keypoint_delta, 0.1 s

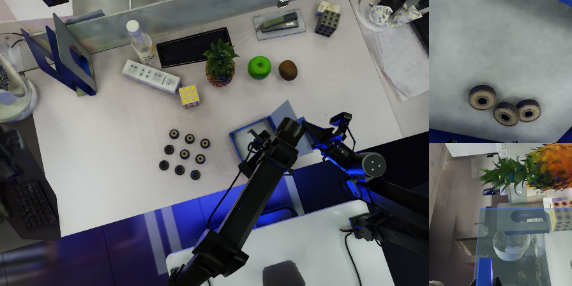R 253 707 146, -76 -5 64, -11 99 -5, 8. L 176 821 92, 8 98 16, -69 -7 73, 31. Camera 882, 1 99 13, 100 -1 0

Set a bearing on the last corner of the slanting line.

R499501500499509498501493498 L500506502502500493498498501
